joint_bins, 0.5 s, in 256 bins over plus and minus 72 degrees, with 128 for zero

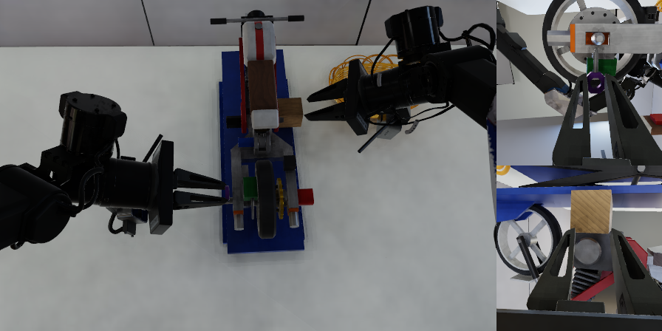R joints 14 133 -104 30 51 127, 439 -84 93, 11 82 -56, -99 14 0, 31. L joints -26 98 -52 -5 -50 -142, 265 58 148, 9 -91 -41, 100 7 6, 17. Camera 37 12 684, 45 1 -89, 2 -100 0

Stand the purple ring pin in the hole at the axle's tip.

128 128 128 128 128 128 79 128 129 130 125 128 128 29
